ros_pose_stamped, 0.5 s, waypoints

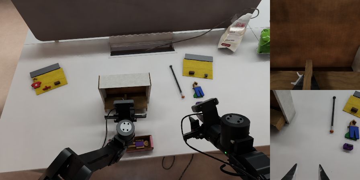R 376 -223 171, 76 21 -62, 27 -96 0, 27. L 507 22 66, 99 -4 -16, -3 -100 1, 8. Camera 164 0 748, 51 -3 -86, -6 -100 0
right_pose: {position: {x: 0.3762, y: -0.2227, z: 0.1710}, orientation: {x: -0.891, y: -0.121, z: -0.433, w: 0.061}}
right_gripper: {position: 0.0268}
left_pose: {position: {x: 0.5065, y: 0.0222, z: 0.0658}, orientation: {x: 0.763, y: -0.010, z: 0.646, w: 0.015}}
left_gripper: {position: 0.0080}

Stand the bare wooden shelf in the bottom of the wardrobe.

right_pose: {position: {x: 0.3762, y: -0.2227, z: 0.1708}, orientation: {x: -0.891, y: -0.121, z: -0.433, w: 0.062}}
right_gripper: {position: 0.0258}
left_pose: {position: {x: 0.5354, y: 0.0215, z: 0.0598}, orientation: {x: 0.770, y: -0.004, z: 0.639, w: 0.000}}
left_gripper: {position: 0.0000}
